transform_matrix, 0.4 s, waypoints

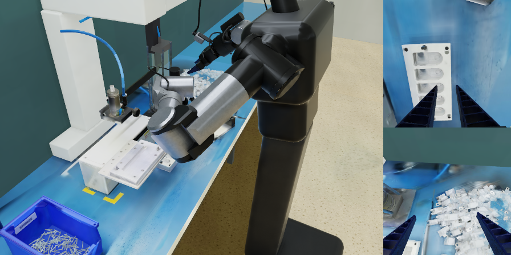R 434 -221 164, 78 12 -61, 17 -98 2, 103. L 270 189 33, 1 -11 -99, -100 -3 -1, 34. Camera -213 960 798, 39 -71 -58, -88 -48 0
right matrix: 0.597 0.172 0.784 0.434 0.124 -0.985 0.122 -0.221 0.793 0.025 -0.609 0.164; gripper: 0.103
left matrix: 0.028 -1.000 0.009 0.270 -0.993 -0.028 -0.111 0.189 0.111 -0.006 -0.994 0.033; gripper: 0.034

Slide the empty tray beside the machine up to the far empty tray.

left matrix: 0.029 -1.000 0.004 0.268 -0.994 -0.029 -0.104 0.189 0.104 -0.001 -0.995 0.029; gripper: 0.000
